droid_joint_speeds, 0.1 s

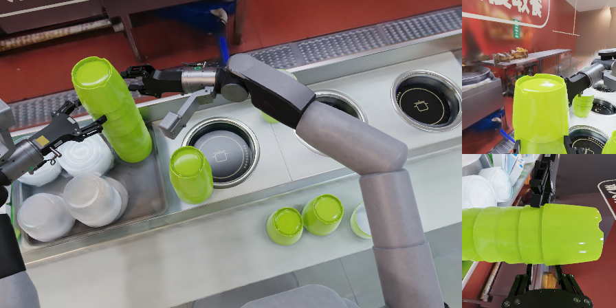R joints 105 8 -118 -46 31 -30 7, 654 156 384, 44 87 -21, 19 14 97, 35. L joints -63 55 39 -65 -54 24 -61, 608 261 373, 54 -82 -19, -83 -56 1, 70. Camera 121 76 1047, 39 -12 -91, -30 -96 0

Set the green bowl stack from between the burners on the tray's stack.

[-0.03, 0.02, -0.02, -0.01, -0.03, -0.01, -0.07, 0.51, 0.01, -0.02, 0.02, 0.03, 0.00, -0.07, 0.01, 0.00]
